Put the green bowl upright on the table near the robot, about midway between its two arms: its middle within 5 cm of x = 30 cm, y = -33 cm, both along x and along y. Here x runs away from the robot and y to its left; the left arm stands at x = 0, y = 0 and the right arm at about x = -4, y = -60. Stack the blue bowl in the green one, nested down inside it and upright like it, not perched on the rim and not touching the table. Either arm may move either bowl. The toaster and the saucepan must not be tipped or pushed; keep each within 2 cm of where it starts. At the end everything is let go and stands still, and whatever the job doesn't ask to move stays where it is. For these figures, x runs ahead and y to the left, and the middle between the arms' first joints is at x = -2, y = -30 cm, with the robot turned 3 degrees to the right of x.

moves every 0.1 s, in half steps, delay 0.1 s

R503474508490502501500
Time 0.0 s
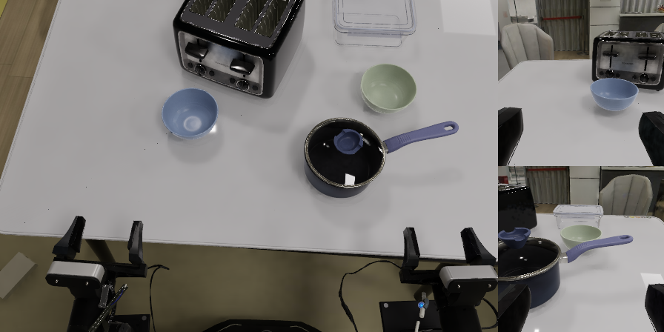C566 R582683299496513599600499504082 L437680303505507600600504495082

R504448517480504501500
R506422531475506503495
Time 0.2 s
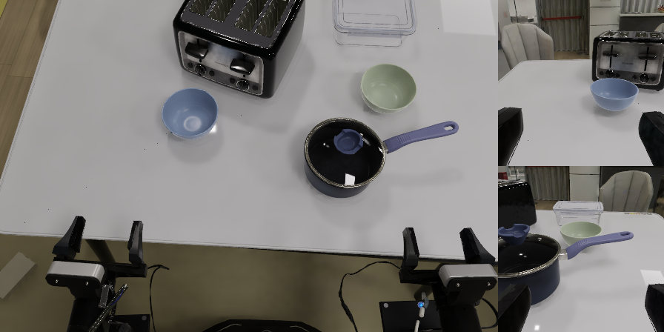C566 R582684300496518598600499504082 L437680303505507600600504495082

R507394541477506503495
R507396553479506503494
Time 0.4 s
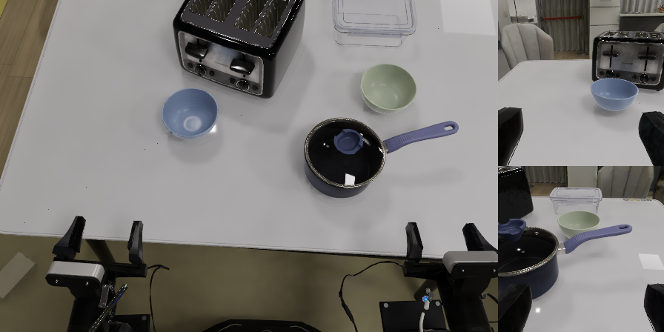C566 R583680302498527596600500502080 L437680303505507600600504495082

R507404559477504503500
R508416567479504503500
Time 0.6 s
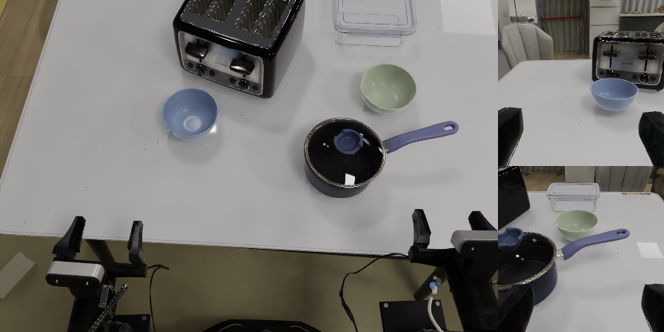C566 R584673306499534594600501501076 L437680303505507600600504495082

R507424573479504503500
R508432580479502503495
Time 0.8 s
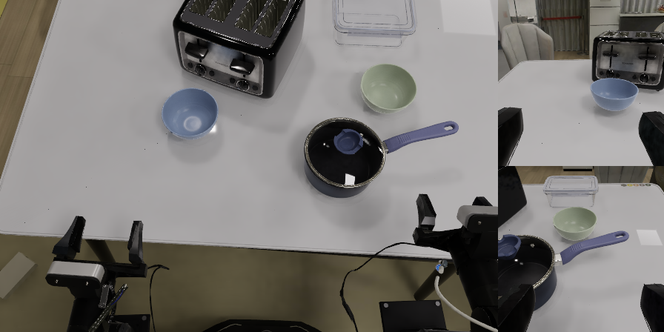C566 R584669311500541591600503499076 L437680303505507600600504495082

R507436584479502503495
R509444586481502504494
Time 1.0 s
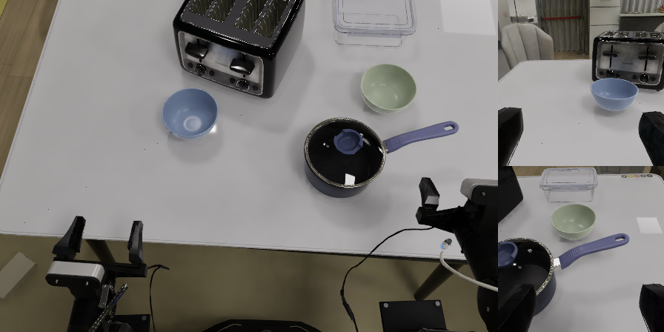C566 R585666317500549587600504498073 L437680303505507600600504495082

R509450588483502504500
R511458588484502502500
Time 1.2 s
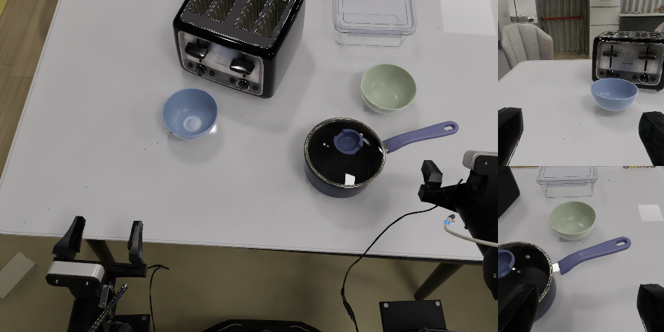C566 R585664324500555583600505497069 L437680303505507600600504495082

R511464588483502504500
R511470586485502504495
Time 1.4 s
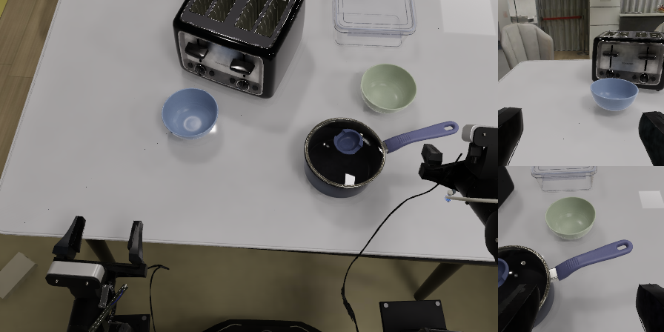C566 R586664332500562579600505496069 L437680303505507600600504495082

R511474586487502504495
R512480582487500504495
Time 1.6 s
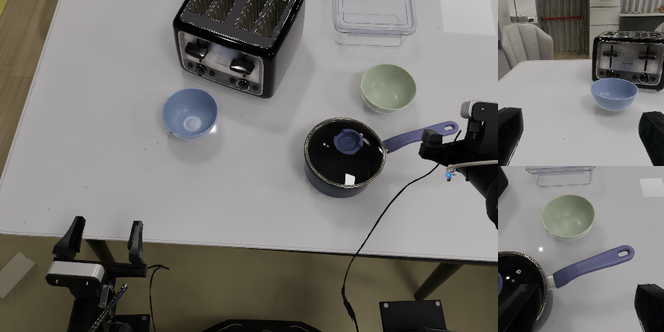C566 R587665339500567574600506495066 L437680303505507600600504495082

R512482580489500505500
R512486578489500505495
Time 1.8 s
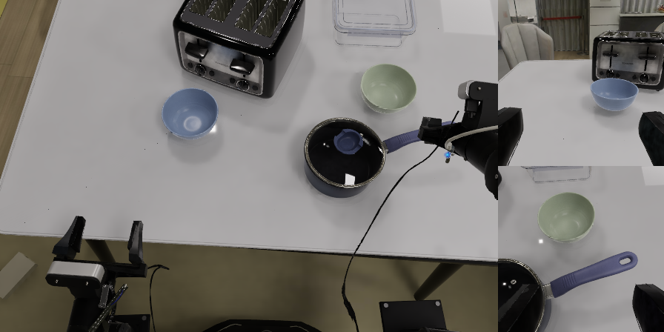C566 R588667346499572570600507494063 L437680303505507600600504495082

R512488576489500505500
R513492572489498505500
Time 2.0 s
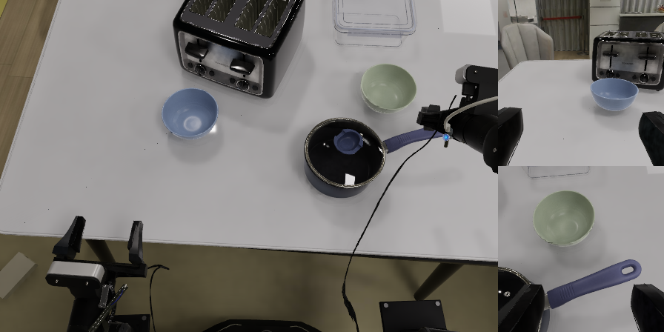C566 R590670353498576565599508493060 L437680303505507600600504495082

R511492568491498505500
R512494564491498505495
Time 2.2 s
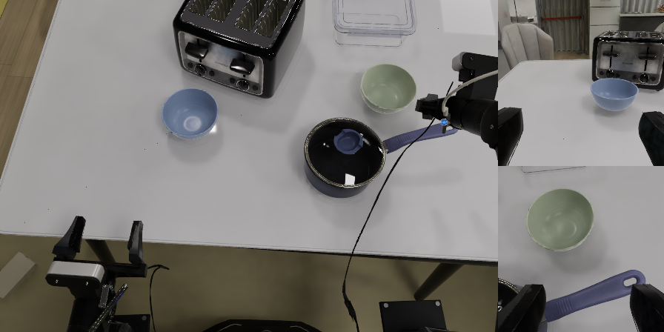C566 R591674360497580561599510492059 L437680303505507600600504495082

R511496560491498505495
R511496556493498505494
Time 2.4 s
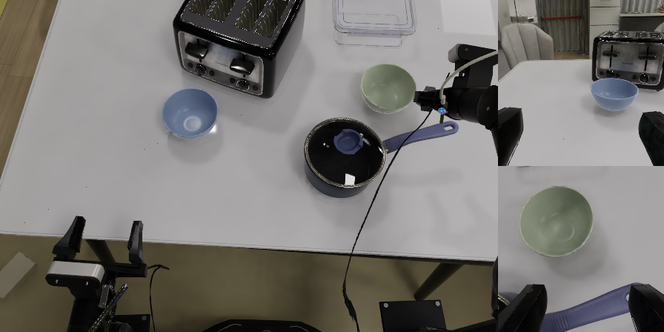C566 R592679366496583556599511491056 L437680303505507600600504495082

R511496554493498505500
R512496550493496505500
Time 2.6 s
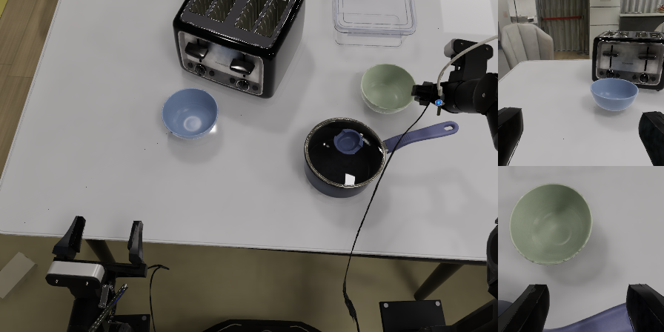C566 R594685371495586551599512490053 L437680303505507600600504495082

R510496548493496507500
R505474527499496504500
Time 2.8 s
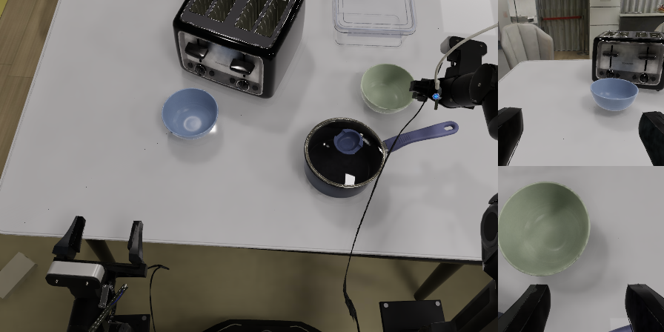C566 R595691376494588547599513489052 L437680303505507600600504495082

R503468521501496504495
R502462518503496504495
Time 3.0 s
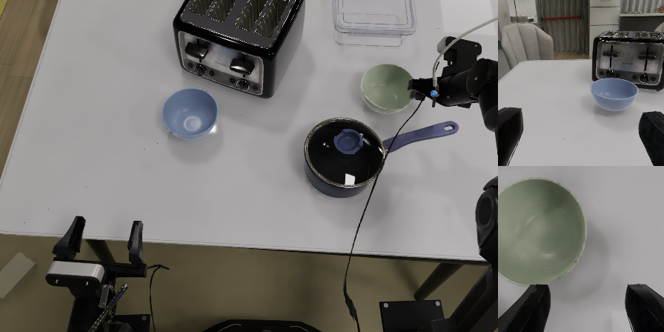C566 R596696378492590543598514489051 L437680303505507600600504495082

R503460521503496504500
R500450512506496503500
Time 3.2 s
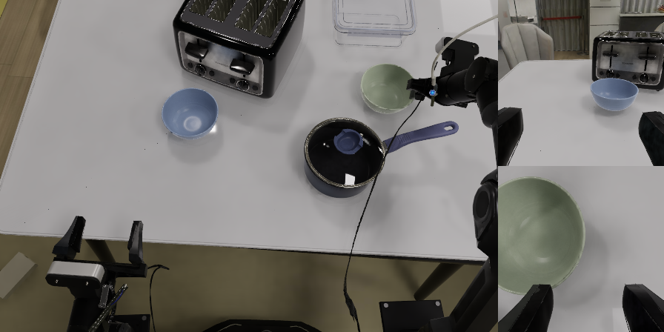C566 R597700380491591541598515488048 L437680303505507600600504495082

R499444510506496503500
R497438508506496503500
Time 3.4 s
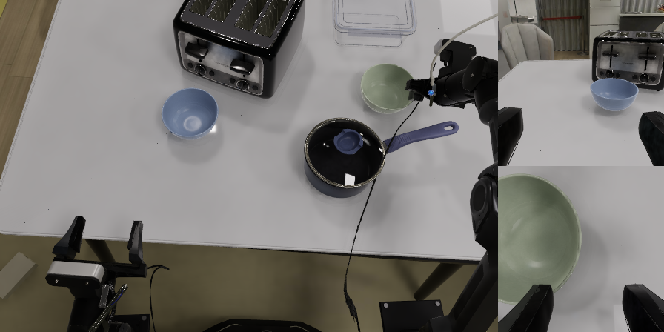C566 R597703382491591539598515488048 L437680303505507600600504495082

R497438508506496503500
R497436506508496503500
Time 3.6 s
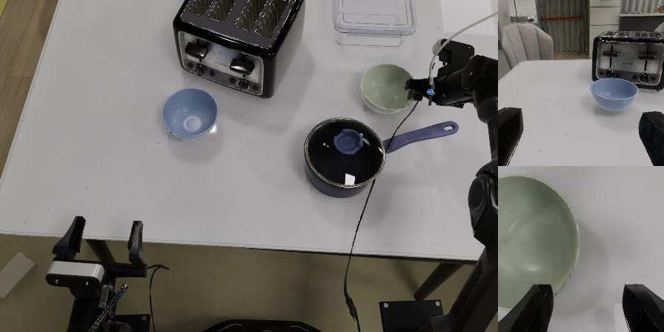C566 R598705383490592538598515488048 L437680303505507600600504495082

R498432504508496501500
R498430504508496501500
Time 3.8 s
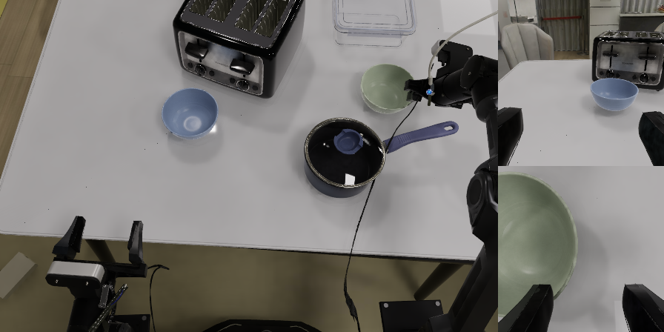C566 R598707383490592537598516487048 L437680303505507600600504495082

R497428506508496501500
R498428504508496501500
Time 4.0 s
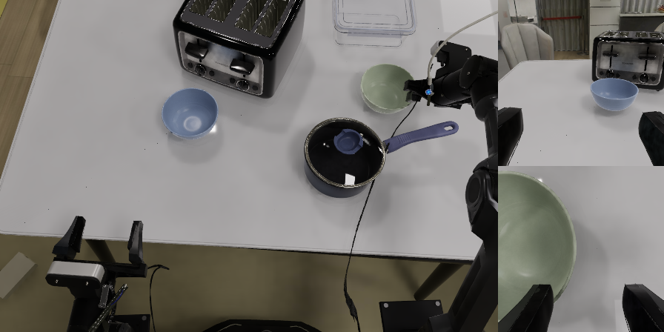C566 R598708384490593536598516487048 L437680303505507600600504495082

R496424501510496501500
R496418499510496501500
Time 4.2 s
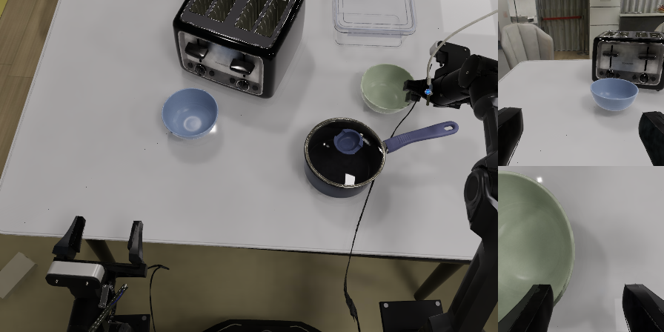C566 R598710385489593535598516487048 L437680303505507600600504495082

R496412498512496502500
R494412497512496502500
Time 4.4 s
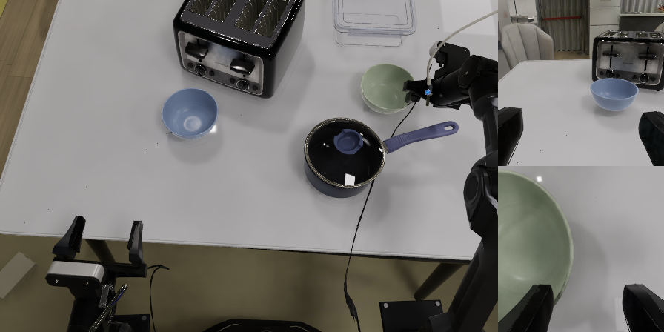C566 R598710385489593535598516487048 L437680303505507600600504495082

R494412497512496502500
R492412497510496501500
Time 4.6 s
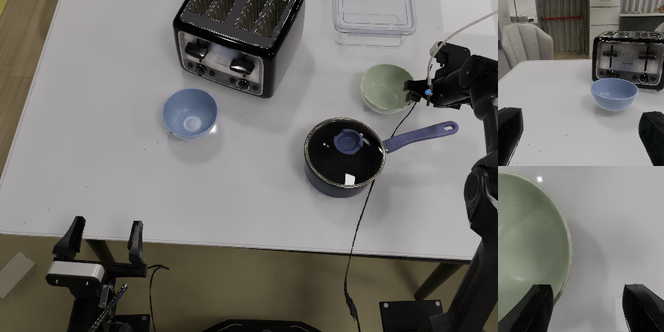C566 R599710385489593535598516487048 L437680303505507600600504495082

R494418497510496499500
R496430499510498499500
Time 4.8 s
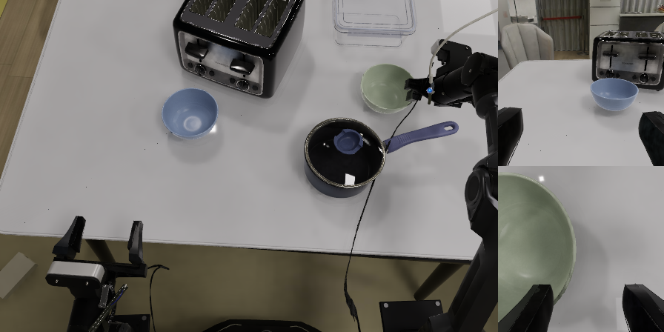C566 R598706385488593536598517488048 L437680303505507600600504495082

R498456500508500499500
R500480500
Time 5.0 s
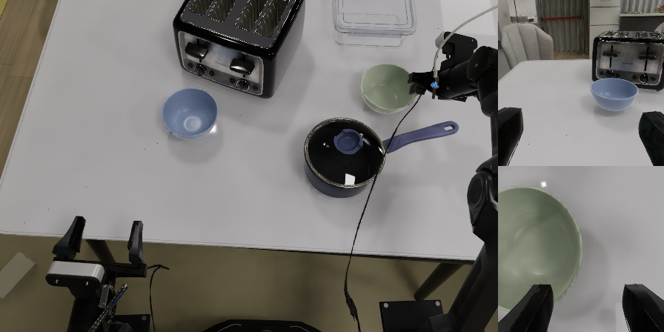C566 R598701385488592539598517489048 L437680303505507600600504495082

hold
hold
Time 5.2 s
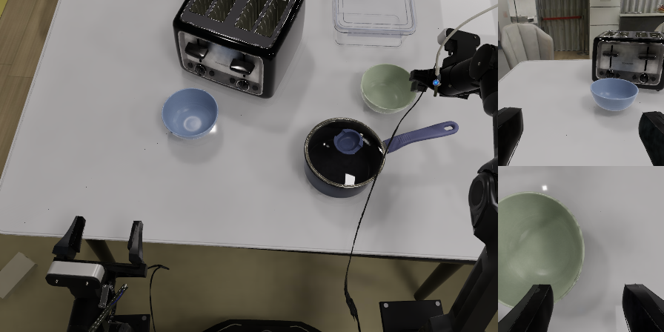C566 R598699385488591540598517490048 L437680303505507600600504495082

R500504500
R500504500
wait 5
R498524516500500502495
R494544533500500502495
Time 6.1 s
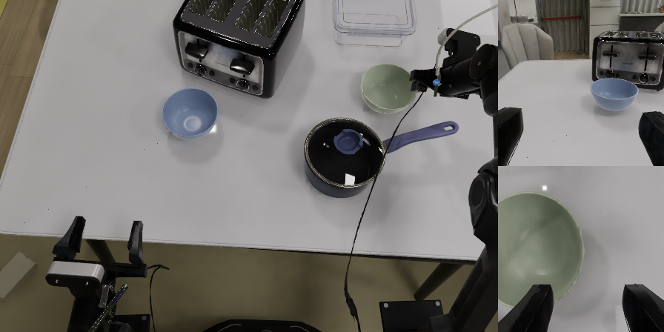C566 R598699385488591540598517489047 L437680303505507600600504495082

R492564543500500500495
R490572547
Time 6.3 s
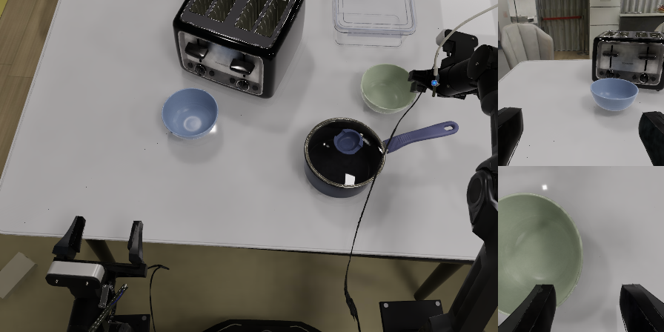C566 R598703387488591539598517489044 L437680303505507600600504495082

R488564543502498500491
R487552539502498500492
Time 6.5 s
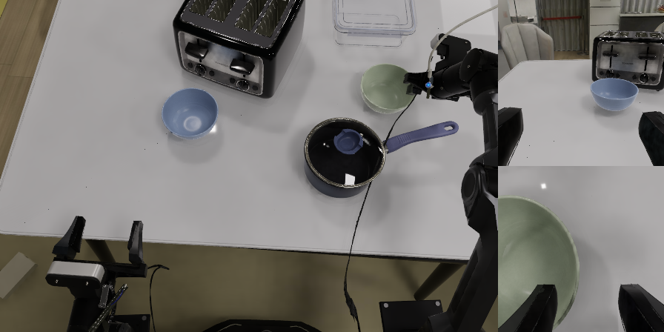C566 R598709390488592538598518488040 L437680303505507600600504495082

R490534531502498498488
R491522525504498499492
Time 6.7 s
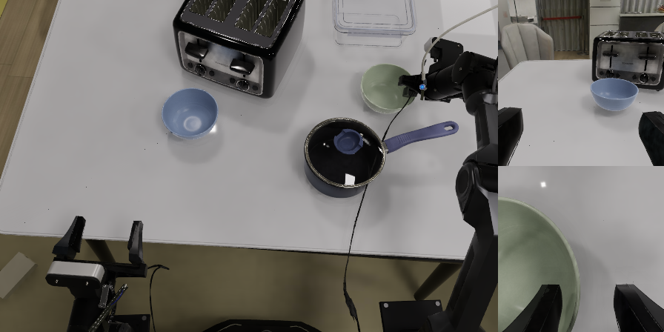C566 R597714392488592538598518489033 L437680303505507600600504495082

R492508517504500499468
R494498513504498499472
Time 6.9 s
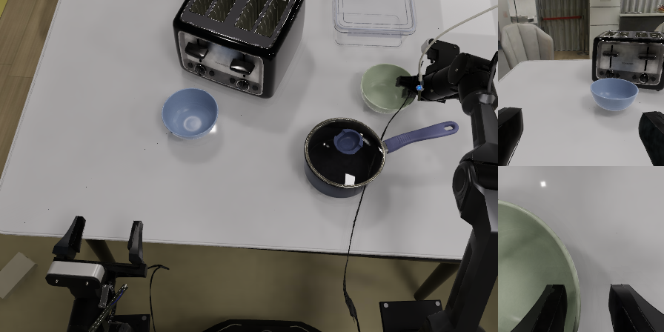C566 R597717393488592537598518488021 L437680303505507600600504495082

R495494509504498499485
R495498505
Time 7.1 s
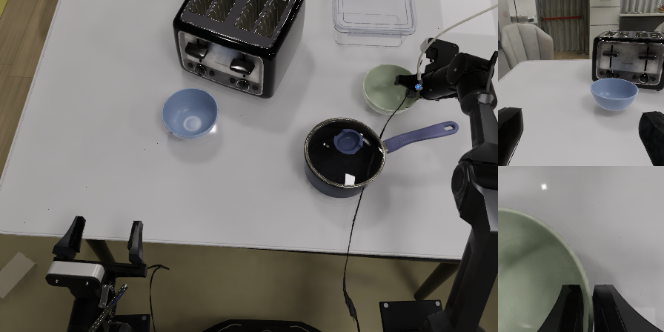C566 R596716394488591539598518488005 L437680303505507600600504495082

R496500503
R496500503
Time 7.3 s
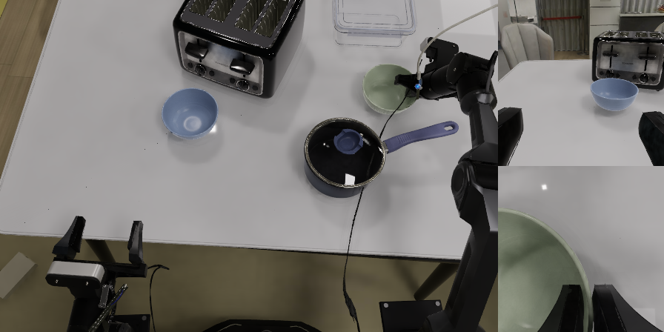C566 R596716394488591539598518488005 L437680303505507600600504495082

R492474499
R487448494
R475428487
R466412482
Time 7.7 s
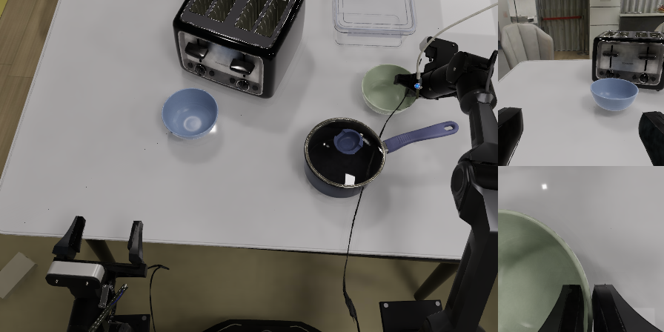C566 R595715393488592538598518489004 L437680303505507600600504495082

R473426487
R487448494
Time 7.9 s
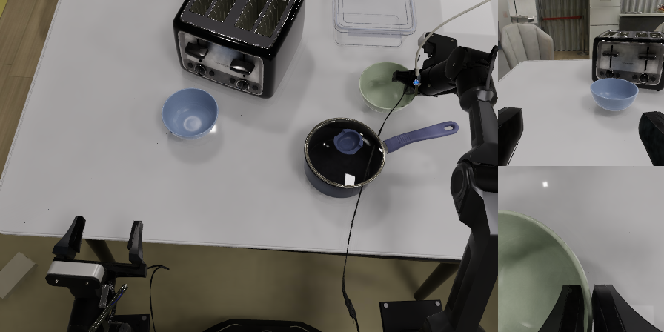C566 R593709392488592538598518490004 L437680303505507600600504495082

R496470498
R502480496
